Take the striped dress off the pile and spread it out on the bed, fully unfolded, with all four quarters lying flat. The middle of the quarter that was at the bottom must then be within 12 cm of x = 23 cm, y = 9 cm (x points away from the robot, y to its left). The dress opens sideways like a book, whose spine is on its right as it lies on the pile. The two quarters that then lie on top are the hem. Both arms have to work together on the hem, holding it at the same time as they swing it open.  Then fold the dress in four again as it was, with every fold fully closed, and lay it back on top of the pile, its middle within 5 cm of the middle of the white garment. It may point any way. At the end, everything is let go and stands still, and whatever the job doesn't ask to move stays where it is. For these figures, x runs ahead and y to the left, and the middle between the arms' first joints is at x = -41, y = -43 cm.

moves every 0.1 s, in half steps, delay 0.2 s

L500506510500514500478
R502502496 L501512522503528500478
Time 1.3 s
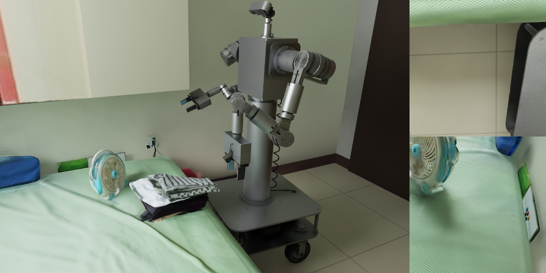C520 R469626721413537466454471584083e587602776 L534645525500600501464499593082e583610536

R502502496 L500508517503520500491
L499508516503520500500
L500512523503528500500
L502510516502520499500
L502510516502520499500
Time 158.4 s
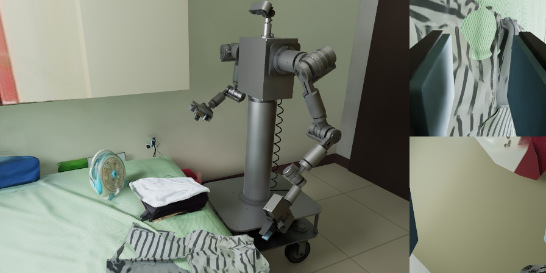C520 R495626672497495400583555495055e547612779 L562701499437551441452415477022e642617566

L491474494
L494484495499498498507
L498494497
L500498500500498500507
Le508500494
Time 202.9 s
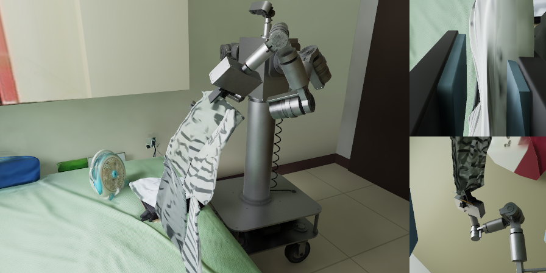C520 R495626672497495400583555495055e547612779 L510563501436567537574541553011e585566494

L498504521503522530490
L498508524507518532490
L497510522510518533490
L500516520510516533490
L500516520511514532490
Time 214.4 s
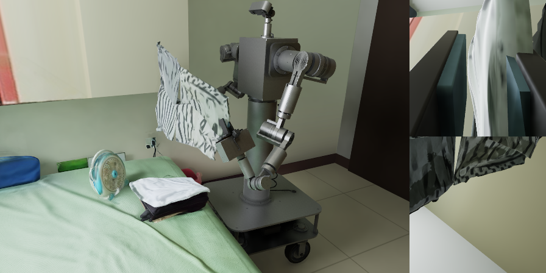C520 R490603686492481402592536486082e550606789 L521592543457415529576483563011e589616555

hold
hold
hold
hold
hold
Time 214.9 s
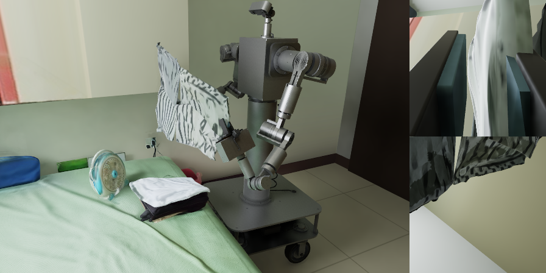C520 R490603686492481402592536486082e550606789 L521592543457415529576483563011e589616555

hold
hold
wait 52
R511502502 L510498493500502500490
R522504503 L519496486498504501490
R525504504 L521496484498506501490
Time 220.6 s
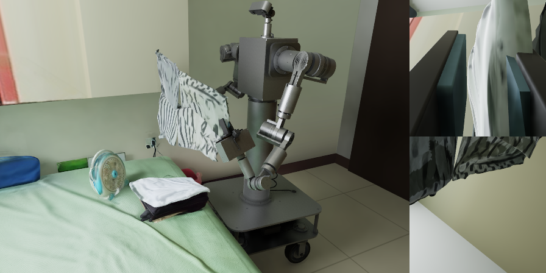C520 R491603686492481402592535486082e550606790 L522592543457415529576483563011e590616554

R525504506 L521496484
R525502506 L519496486497504500490
R526500505 L518496487
R528498504 L518496487498504501490
R526498505 L516496488
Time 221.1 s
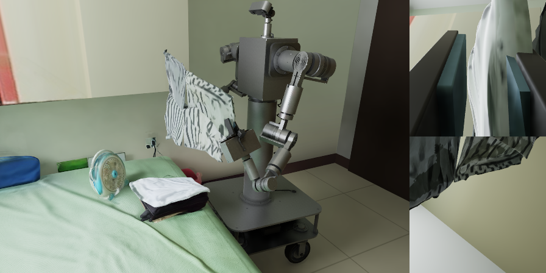C520 R497604688492481402592535486082e556604791 L527590539459415532579484560011e593616551

R526500505 L515496486500504500490
R515500504 L510498493
R514494502 L511498492497504500490
R521488502499500498500 L516496488
R524486502498500497500 L518496487500504500490
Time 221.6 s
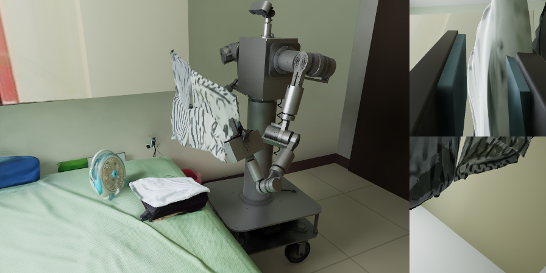C520 R504603689492481402592535486082e562602793 L531589536460415534581485557011e595616549

R524486502 L518496487
R520488500500498497500e510486513 L516496488498504501490
R510482497498498494500e500490513 L518496487
R506476495495498494500 L518494484497504500490
R505474494497498492500 L521496484497506500490
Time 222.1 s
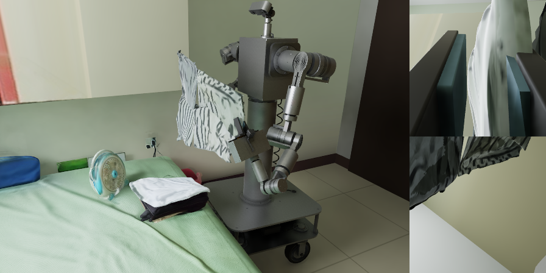C520 R509599689492480402593533486082e566600794 L536588533463415537583487554011e597616546

R505474494497498492500 L521496484
R505484496 L513498490
R499486496498500497500 L513498490498504501490
R497478492496500495500 L518496487
R497478490498498494500 L516494485497504500490
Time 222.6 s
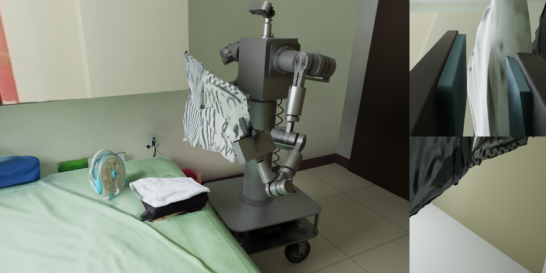C520 R510593687492477403595527486082e566599796 L541587529464415539585488551011e599616542

R497480492 L516496488
R498482494498500497500 L514496489500504500490
R498486491 L511498492
R497488490 L508498494
R497488490499498498500 L506498495
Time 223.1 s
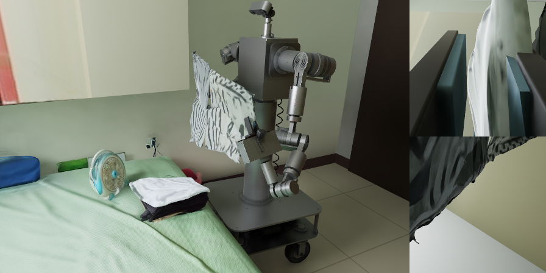C520 R510589685492476403596523486082e564599796 L545585526466416542587489548011e601615538

R498490491 L506500495498502501490
R498492494 L506500495
R498492494499500498500 L505498494
R500492493 L505498496
R498494494 L503498498e492500503
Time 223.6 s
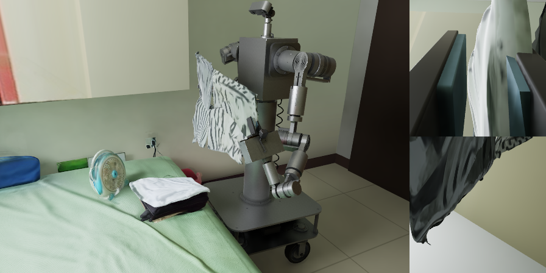C520 R509586683492475403597521486082e562600795 L547585525467416543588490547011e601614537

R498494494 L503500498500502500490e491498502
R499494496499500498500 L505498496
R499496496 L503500498
R499496496 L503500498
R500496497
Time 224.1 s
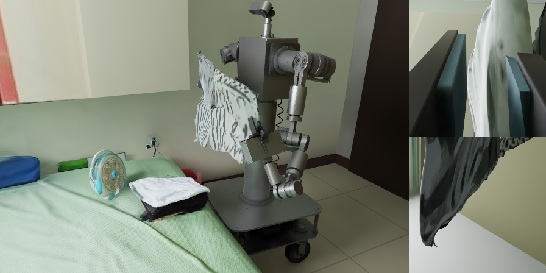C520 R508584681492475404597520486082e561601795 L548585524468416543588490546011e601614537

R500496497 L502500499
R498496497499498498500 L503500498500502500490
R498496497
R500496497 L500498497
R500496497 L500498497
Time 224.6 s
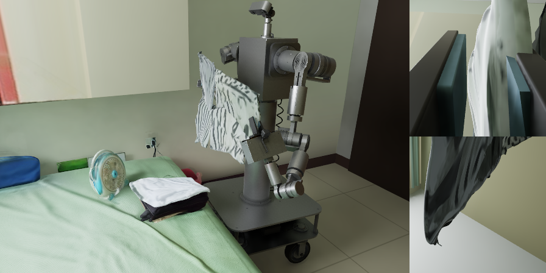C520 R508583680492474404597520487082e560601794 L549585523468416543588490546011e601614536

R499496496 L502500499
R499496496 L503500498
hold
R499498498500500497500 L502500499
hold
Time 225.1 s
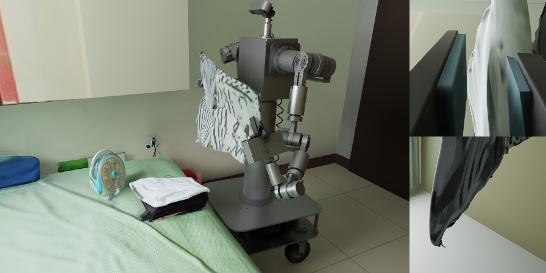C520 R508582680492474404597519487082e559602794 L549584523468416543588490545011e601614536

Re505504494
Re507504492
hold
hold
hold
